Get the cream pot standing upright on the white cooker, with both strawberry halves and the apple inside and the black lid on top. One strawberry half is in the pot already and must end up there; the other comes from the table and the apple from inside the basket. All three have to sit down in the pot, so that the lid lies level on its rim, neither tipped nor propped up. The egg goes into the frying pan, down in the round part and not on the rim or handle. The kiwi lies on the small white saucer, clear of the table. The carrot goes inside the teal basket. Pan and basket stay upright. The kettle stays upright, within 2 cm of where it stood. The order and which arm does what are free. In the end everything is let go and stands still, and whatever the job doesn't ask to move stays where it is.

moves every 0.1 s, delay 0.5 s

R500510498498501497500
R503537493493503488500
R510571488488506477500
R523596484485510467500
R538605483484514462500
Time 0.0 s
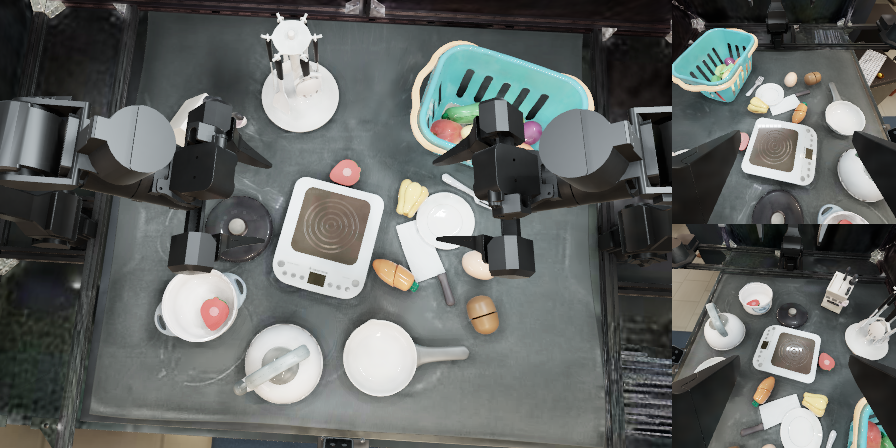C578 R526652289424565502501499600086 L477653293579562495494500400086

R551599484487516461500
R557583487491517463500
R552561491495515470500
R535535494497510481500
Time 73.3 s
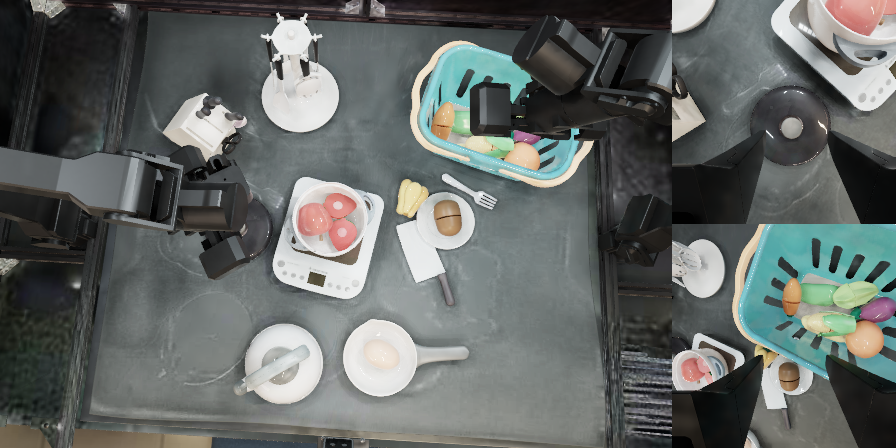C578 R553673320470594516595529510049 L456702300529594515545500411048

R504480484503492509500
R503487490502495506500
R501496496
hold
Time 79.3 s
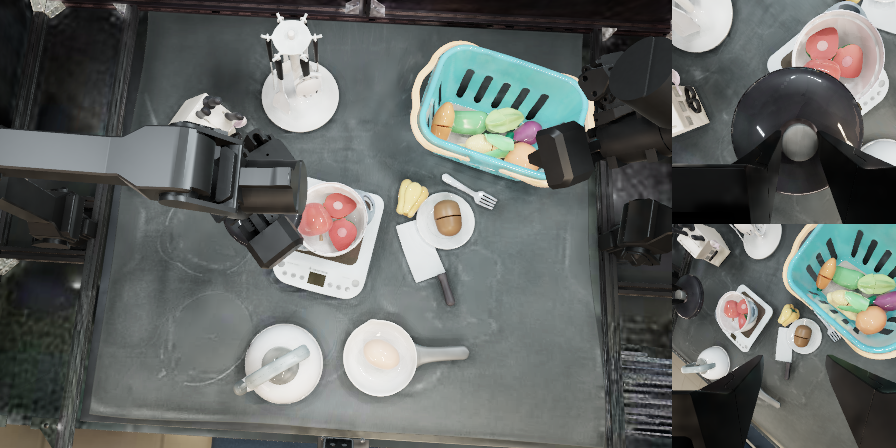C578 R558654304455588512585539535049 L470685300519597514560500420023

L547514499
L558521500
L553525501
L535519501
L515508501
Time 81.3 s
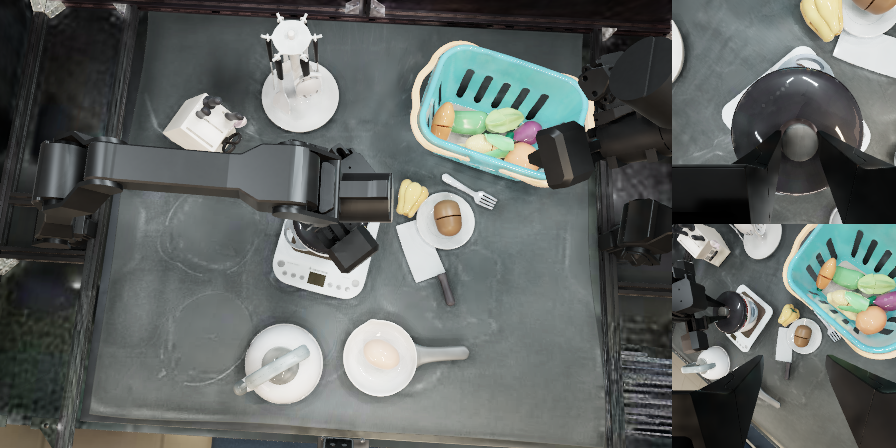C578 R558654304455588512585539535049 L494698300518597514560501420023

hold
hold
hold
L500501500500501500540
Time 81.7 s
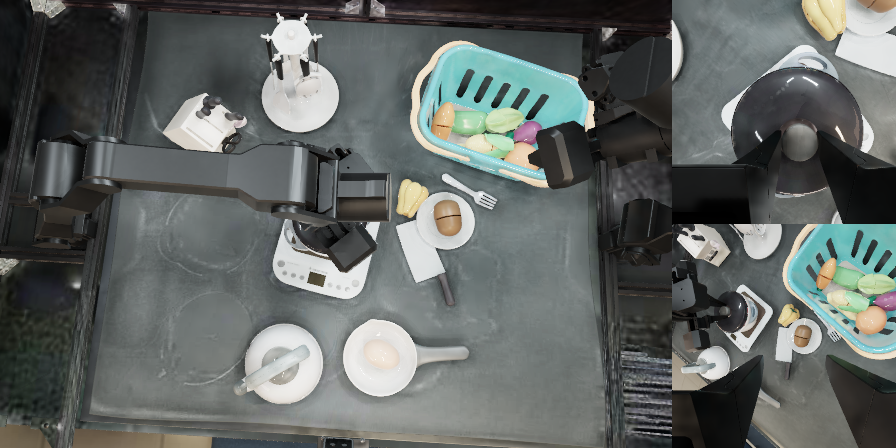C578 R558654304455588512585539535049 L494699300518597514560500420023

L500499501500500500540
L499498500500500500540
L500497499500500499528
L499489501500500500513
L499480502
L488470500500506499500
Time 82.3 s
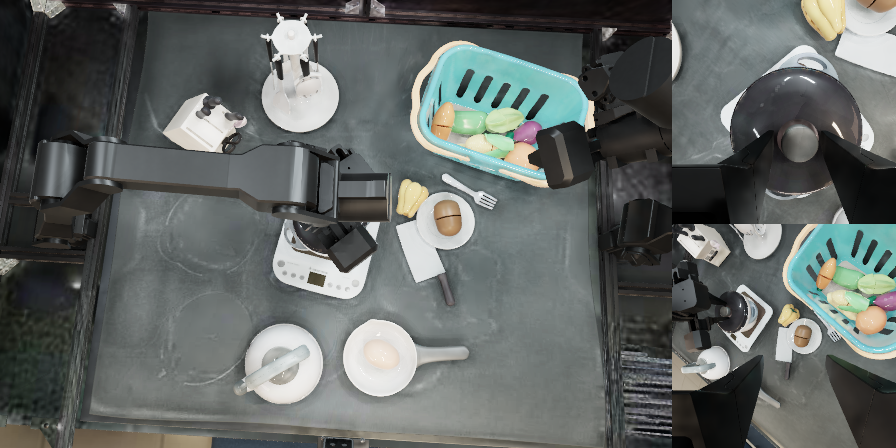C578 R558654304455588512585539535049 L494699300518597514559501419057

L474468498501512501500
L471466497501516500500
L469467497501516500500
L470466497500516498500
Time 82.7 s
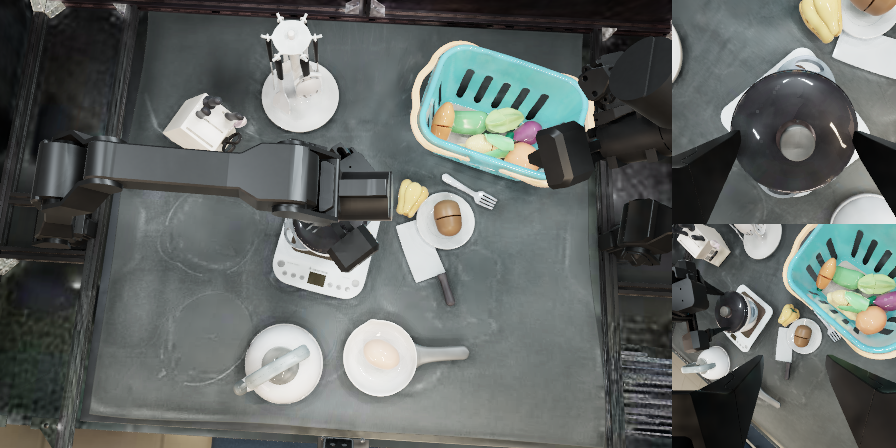C578 R558654304455588512585539535049 L494695300518597514560500420086

L470466497501516497500
L470466496501516494500
L470467497501515492500
L482480499500509494500
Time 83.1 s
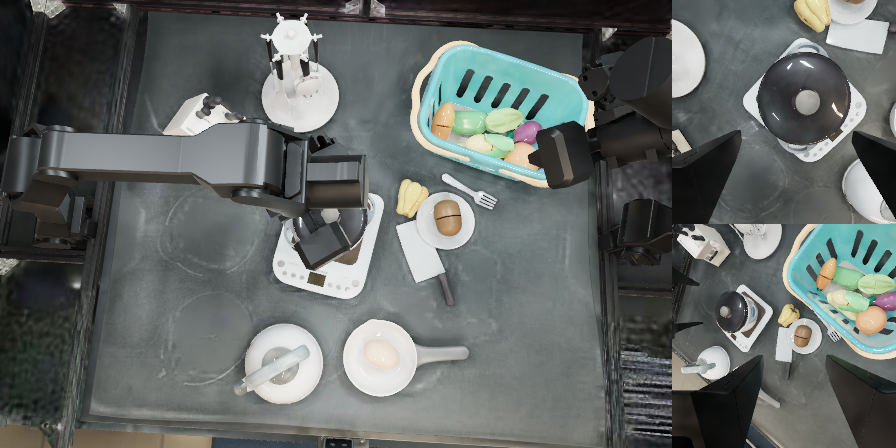C578 R558654304455588512585539535049 L485682300521597511543501410086

L494494499500503498500
hold
hold
hold
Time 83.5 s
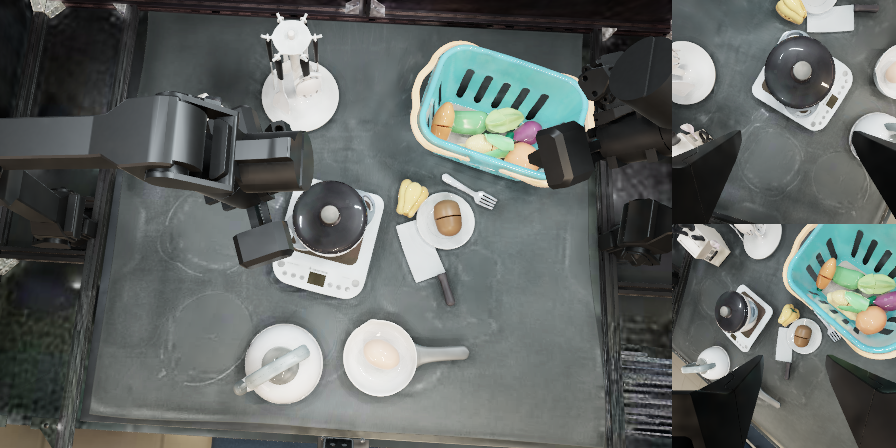C578 R558654304455588512585539535049 L474668298530595506523499403086

hold
hold
hold
hold
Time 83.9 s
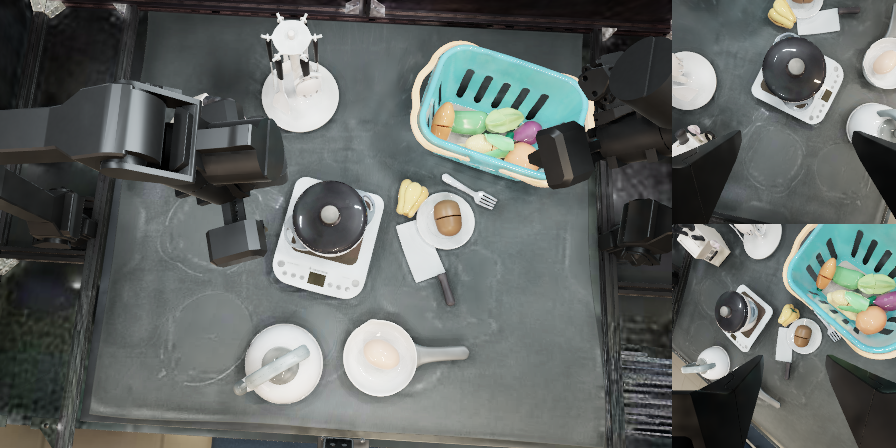C578 R558654304455588512585539535049 L472666298532594505520498402086

hold
hold
hold
hold
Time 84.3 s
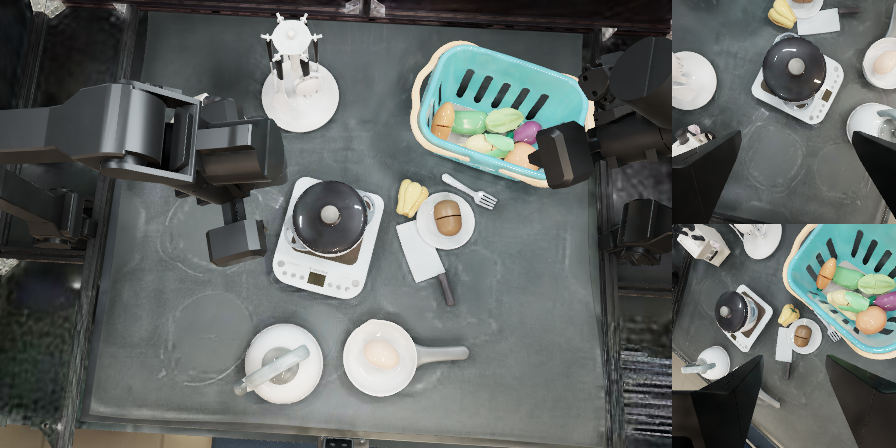C578 R558654304455588512585539535049 L472666298532594505520498402086

hold
hold
hold
hold
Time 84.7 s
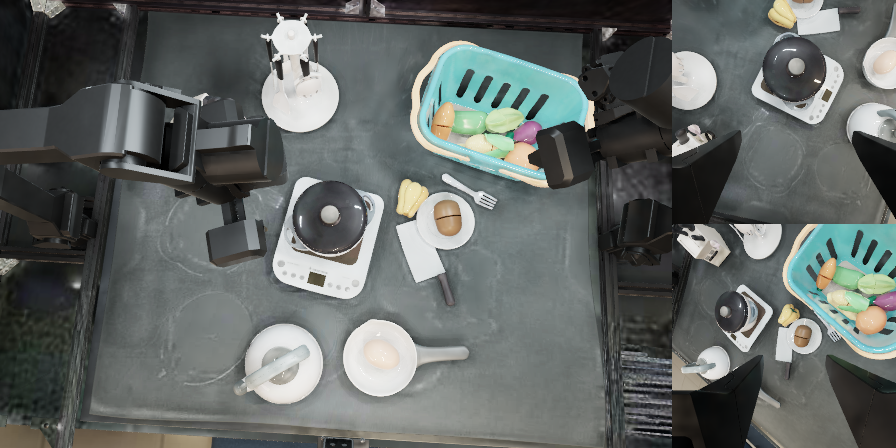C578 R558654304455588512585539535049 L472666298532594505520498402086

done
